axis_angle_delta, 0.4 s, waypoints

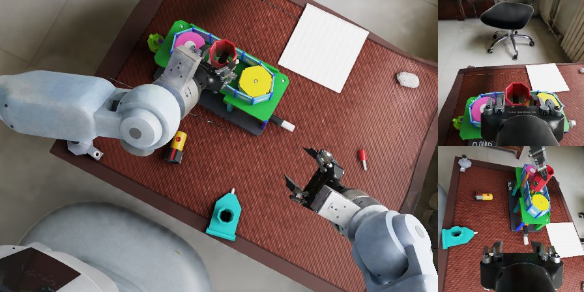R 430 -254 191, 30 49 -82, 95 -11 28, 62. L 558 -28 200, 70 -8 -71, -11 -99 1, 52. Camera 266 -169 1118, 13 7 -99, 45 -89 0

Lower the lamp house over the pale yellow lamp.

right position: 0.0 0.0 0.0; gripper: 6.3
left position: 0.2 0.1 -2.0; rotation: 0.77 -0.63 -0.09 0.4; gripper: 1.1
